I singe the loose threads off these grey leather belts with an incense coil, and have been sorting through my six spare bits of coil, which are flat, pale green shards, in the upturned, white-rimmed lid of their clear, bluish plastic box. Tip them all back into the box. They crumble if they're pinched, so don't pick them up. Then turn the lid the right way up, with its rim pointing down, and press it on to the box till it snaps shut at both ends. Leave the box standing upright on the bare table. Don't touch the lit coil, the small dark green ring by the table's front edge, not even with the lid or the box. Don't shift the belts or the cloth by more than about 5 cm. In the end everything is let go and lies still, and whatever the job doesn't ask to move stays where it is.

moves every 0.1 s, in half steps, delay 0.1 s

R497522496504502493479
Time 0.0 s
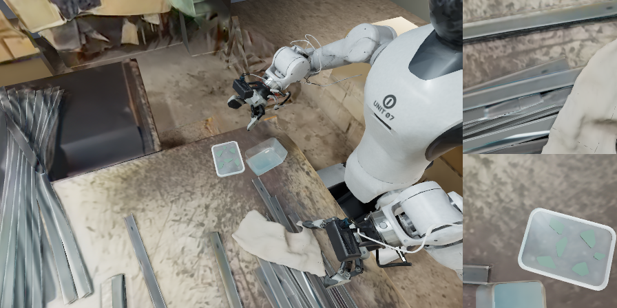C554 R501657401432562461451501587121e577657485 L542648288420558484481501598120e652659281

R496544491506506487479
R492568485508510479468
R490582479511510474478e456482480
R489590477512510472467e451478478
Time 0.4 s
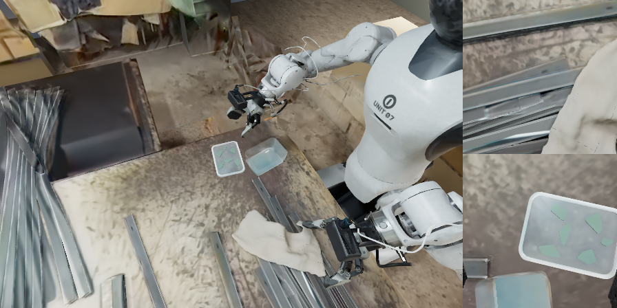C554 R501669399438572468456502590088e573658481 L542648288420558484481501598120e652659281

R485590481513510473477
R486592479513512471468
R487592478513512471478
R488592476513512471468e460494446
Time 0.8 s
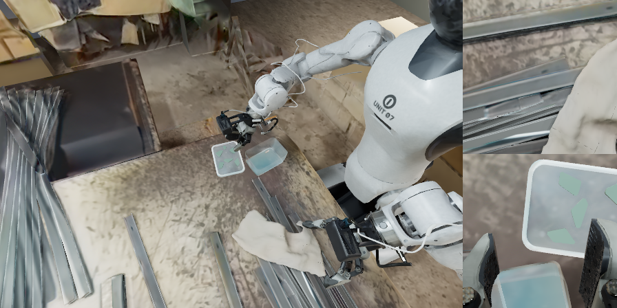C554 R498688395453586479464503593048e565657473 L542648288420558484481501598120e652659281

R487594478513512471477e459488444
R483588480513512473487
R488586480513512473500
R493570483509508478500
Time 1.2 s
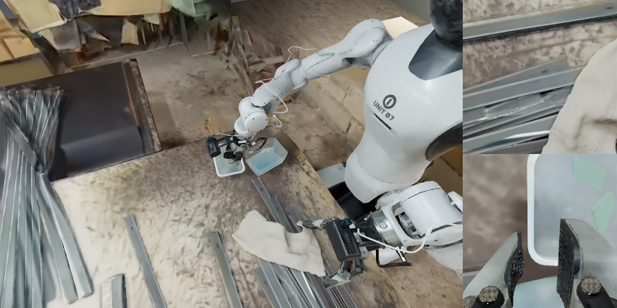C554 R496708391471595491473501596020e558657461 L542648288420558484481501598120e652659281

R491554487507508481500e476486454
R493528492504504491500e480484477
R491504500
hold
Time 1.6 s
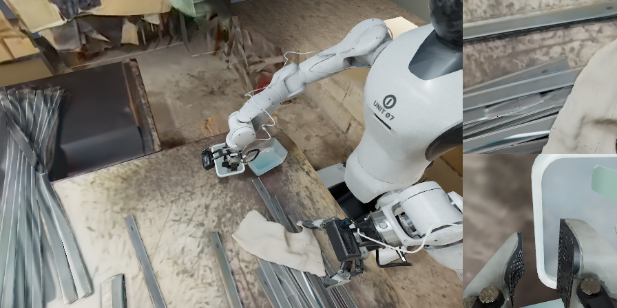C554 R495717389481598497477499597020e555655453 L542648288420558484481501598120e652659281

hold
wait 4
R501514498
R502530496
R506538496
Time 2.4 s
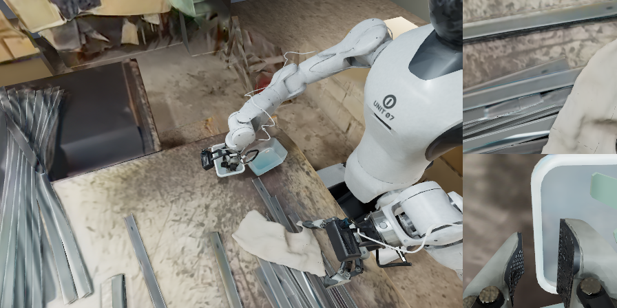C554 R494718388480598496477499597020e555656453 L542648288420558484481501598120e652659281

R508538497
R505526498e496496498
R504520500e493492501
R497508505502502501480
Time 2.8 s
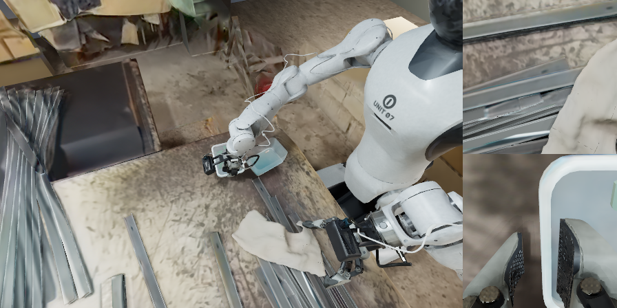C554 R495725388481598496477499597020e556657452 L542648288420558484481501598120e652659281

R499504502500502500480
R501502498500500500492
hold
R498492499
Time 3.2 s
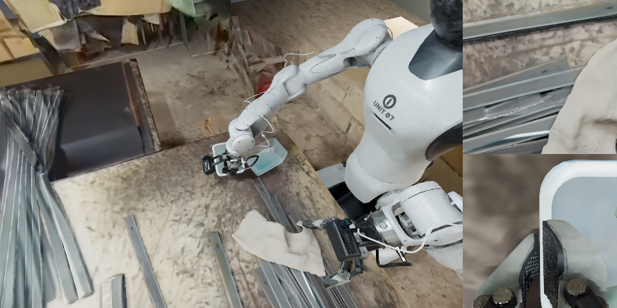C554 R495725388480598497477499597002e555656452 L542648288420558484481501598120e652659281

R496482498
R490470497
R487466498e479472505
R487470498e479472505
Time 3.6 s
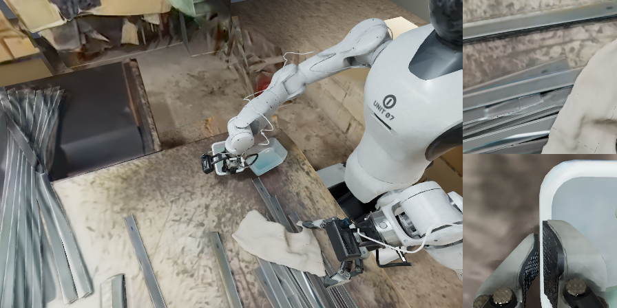C554 R494722388481598496477499597002e554655452 L542648288420558484481501598120e652659281

R487472500
R495484497
R499494497
hold
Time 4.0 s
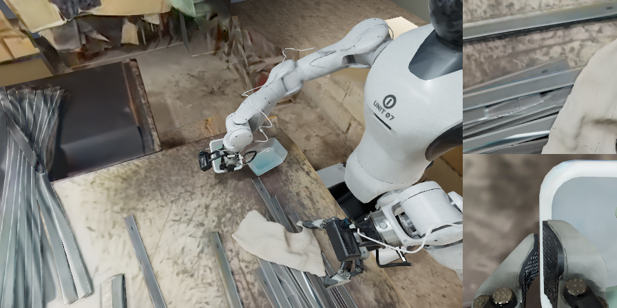C554 R492718388480598497477499597002e551651453 L542648288420558484481501598120e652659281

hold
R506478501500490500499
R511456501498480499499
R515436501497470501499
R522428500497466501499
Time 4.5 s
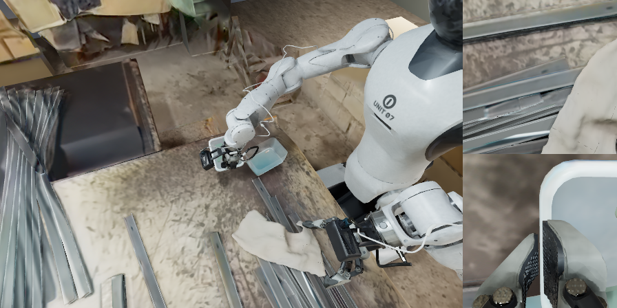C554 R495712388482598494467499594002e551649456 L542648288420558484481501598120e652659281

R540438496497468501499e486454546
R555452492496472500499e489456548
R571470493496476500499
R584482489493482496499
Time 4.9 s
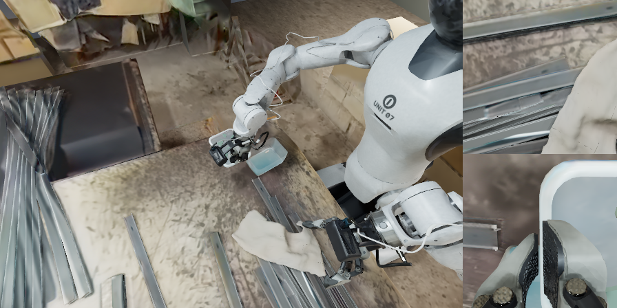C554 R504701386484598487447502585002e549642464 L542648288420558484481501598120e652659281

R595492485492484494499
R595492485492484494499e505486530
R595492485492482494499e502478528
R590490490495482497499
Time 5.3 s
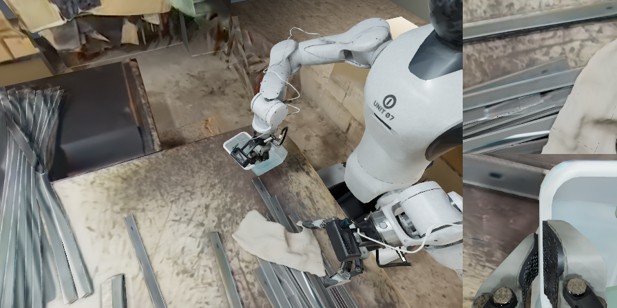C554 R524698383491597480438510578002e551641470 L542648288420558484481501598120e652659281

R591490488493484496499
R594492487492484494499
R594492487493484492499e503492513
R594490487492484494499e498488508
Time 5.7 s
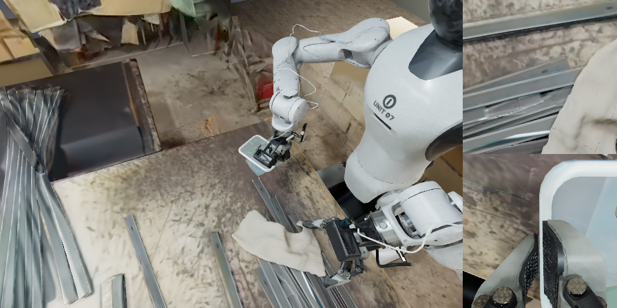C554 R543696380497597474430516569002e553640474 L542648288420558484481501598120e652659281

R586490489493484496499
R584490489493484496499
R572494491496486496499
R560496492496488496499
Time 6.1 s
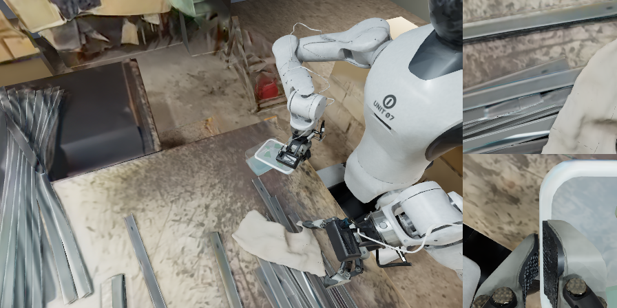C554 R560694378503595469423522560002e553640475 L542648288420558484481501598120e652659281

R531498496496494498499
R512500499e496492500
Re494490499
hold
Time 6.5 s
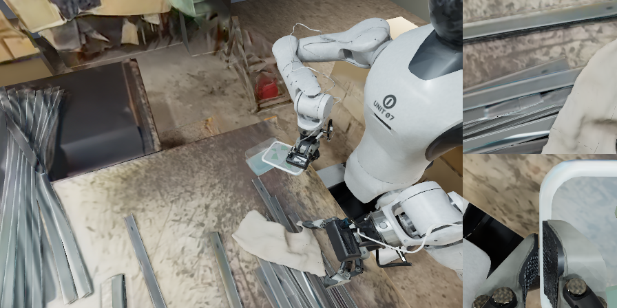C554 R566694377506594468421524557002e553640475 L542648288420558484481501598120e652659281

hold
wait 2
R494490495495504493499 L496502504507500495493
R487478491489508486499 L492502507516498490493
R474468494483514480499 L486500511523496485489e462468469
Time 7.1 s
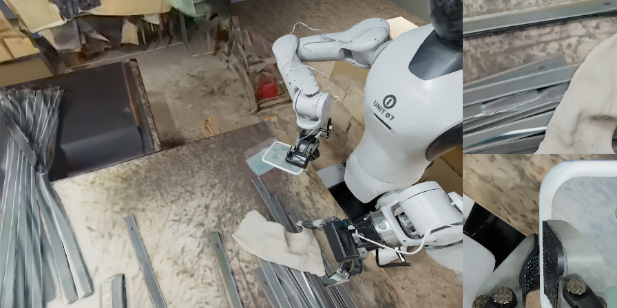C554 R565691376510593464424530558002e554640478 L542649289423562487480496598114e649657279

R470462494477516475499 L484502514529496483492e462448452
R462462499475518474499 L481500506529496479488
R459464506475520474499 L480502508532496476492
R456466512473520473499 L479498507531494478488
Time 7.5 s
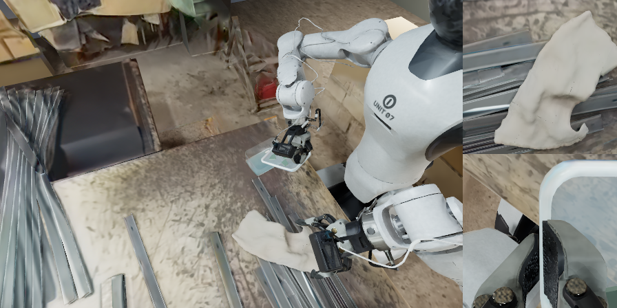C554 R559682375521581446439554557002e560639486 L539650293434575502476476594100e641648272

R456468516473518473499 L479500510531494478492
R455474522474518476499 L481502511532494476488
R456476525471518477499 L481502511534494477492
R456482529471518477499 L480502508534494477489
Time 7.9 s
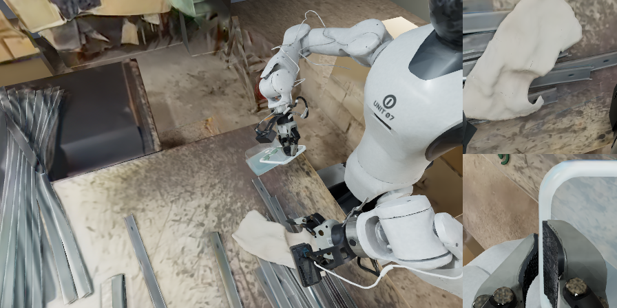C554 R552675378527565429455574550002e567637493 L536651296446582518468460586088e635639267

R456486534471520477499 L479502510534496477492
R459490537471520477499 L479502512534496477488
R461494541471518478499 L479502514534494477492
R462496544470518480499 L479504514534494477488
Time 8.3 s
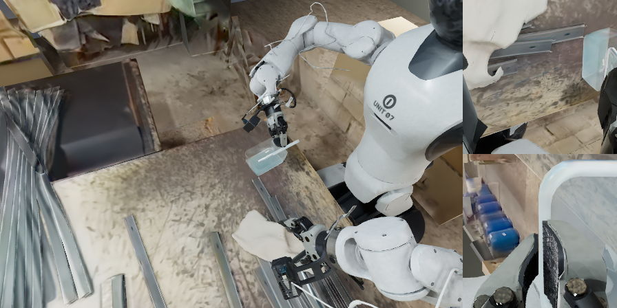C554 R543671384527542413474590535002e573632500 L532651300459583539458445572074e628633266

R464500545470518480499 L479504514534496477492
R469502549470518480499 L479504514533494474488
R472504551469518482499 L479504514533494474492
R475508554468516484499 L480504512534496477488
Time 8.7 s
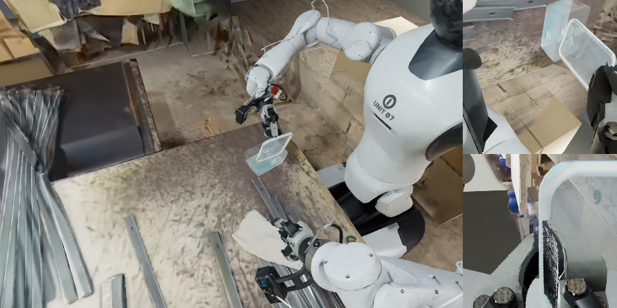C554 R535668394517512402490599510002e578630504 L528652304473574561443437553058e620626267

R478510556468516484499 L480506512534496477492
R480514557468518484499 L481506511530494477488
R485516557467516486499 L482506509527494478492
R488520559468516488499 L486506506522496482488
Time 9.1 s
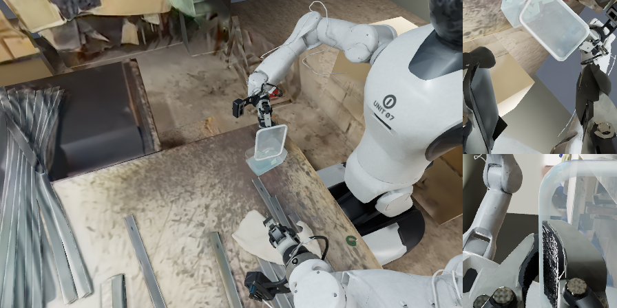C554 R531668406506484401500599484002e580633504 L524652308482560578432435534043e613620269

R488520559468516488499 L487508503516498486492
R494520548474514489499 L493506501506498492500
R495518538479512494499e527548487 L496506494
R496512521488506496499e521536490
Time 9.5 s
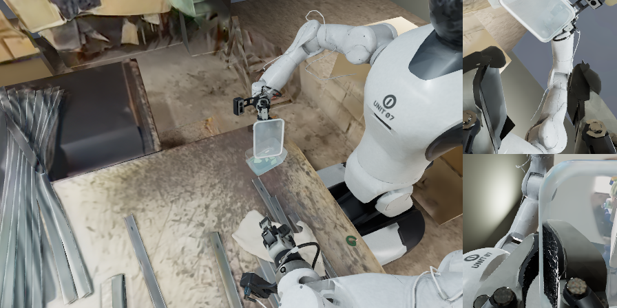C554 R530670415497466406503594466002e583639502 L523653309485556582428437529036e609615271

R496508509 Le498488499
R499500502 Le498488499
L500504496
hold
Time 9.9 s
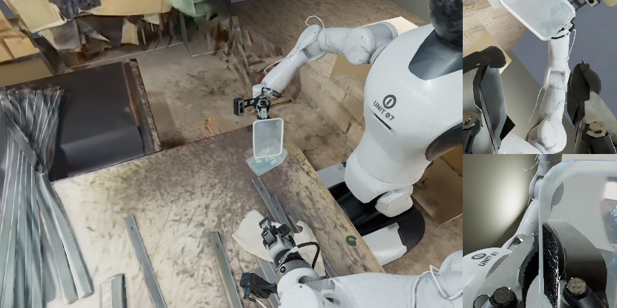C554 R529671417494463407504593463002e585643501 L523653308485556582428438529036e609614271

hold
hold
hold
hold
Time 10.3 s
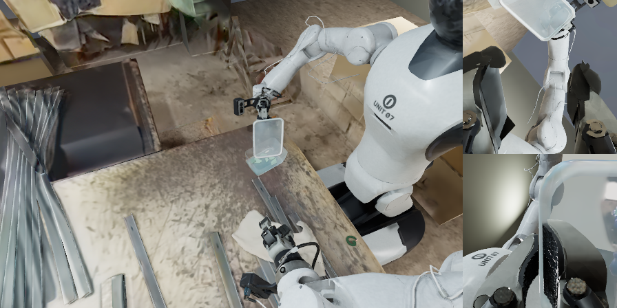C554 R529671417494463407504593463002e585643502 L523653308485556582427438529036e609614271

hold
R500478500 L497498519507492495500
R500458500 L493496537512484490500
R492440494501504498499 L492498561516478486500
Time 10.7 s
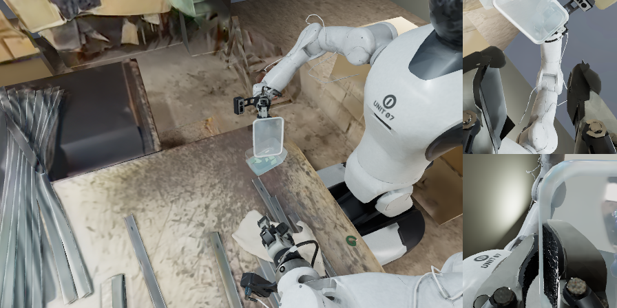C554 R529668417494463407504593463002e585640503 L522652310482554582424439524036e610615270

R484434487502510496499 L490496573520472483500
R470440476502522492499e503446521 L492496583523470480500e533532488
R457452465502532487499e504454515 L492494588523468480500e530520488
R452464458502540483499 L491502589522466475500
